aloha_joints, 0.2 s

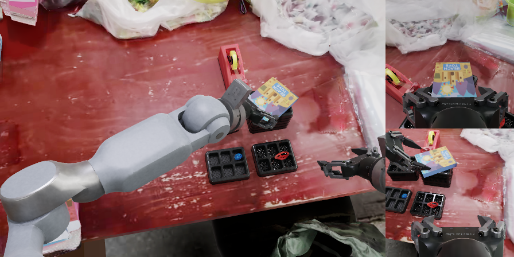R joints -30 -12 -43 126 91 -20 16, 369 -390 151, 56 9 -82, 16 -99 0, 90. L joints 9 -82 53 -71 -67 34 -10, 556 -267 120, 40 -65 -65, -84 -54 1, 102. Camera 87 10 1030, 42 -7 -90, -17 -98 0
[0.165, -1.431, 0.920, -1.246, -1.178, 0.586, -0.178, 1.00, -0.518, -0.212, -0.753, 2.194, 1.591, -0.343, 0.281, 0.88]

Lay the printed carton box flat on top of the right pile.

[0.111, -1.338, 0.923, -1.414, -1.266, 0.634, -0.254, 1.00, -0.518, -0.212, -0.753, 2.194, 1.591, -0.343, 0.281, 0.89]
